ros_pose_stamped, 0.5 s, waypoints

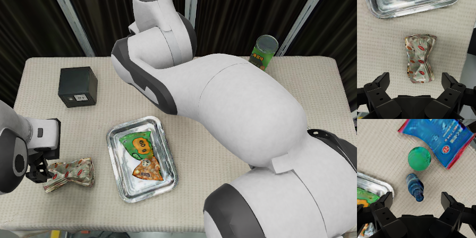R 643 71 161, 1 -3 -100, 70 -72 3, 81. L 360 354 165, 0 -1 -100, -98 -19 0, 85. Camera 195 -2 891, 39 2 -92, 6 -100 1
right_pose: {position: {x: 0.6434, y: 0.0710, z: 0.1612}, orientation: {x: 0.926, y: 0.377, z: -0.001, w: 0.014}}
right_gripper: {position: 0.0809}
left_pose: {position: {x: 0.3604, y: 0.3545, z: 0.1651}, orientation: {x: 0.770, y: -0.638, z: 0.001, w: 0.004}}
left_gripper: {position: 0.0850}

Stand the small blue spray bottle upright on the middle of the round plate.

right_pose: {position: {x: 0.6597, y: 0.0727, z: 0.1597}, orientation: {x: 0.915, y: 0.403, z: -0.001, w: 0.001}}
right_gripper: {position: 0.0810}
left_pose: {position: {x: 0.3603, y: 0.3544, z: 0.1652}, orientation: {x: 0.770, y: -0.638, z: 0.001, w: 0.004}}
left_gripper: {position: 0.0849}
